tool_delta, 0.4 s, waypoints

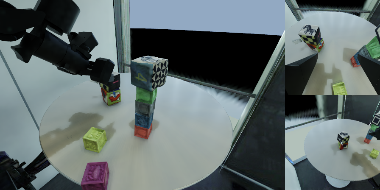R -131 158 397, 40 63 67, 86 -1 -51, 86. Camera 388, 1 49 87, 100 -3 0

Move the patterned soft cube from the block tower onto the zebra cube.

R531638440485517511501
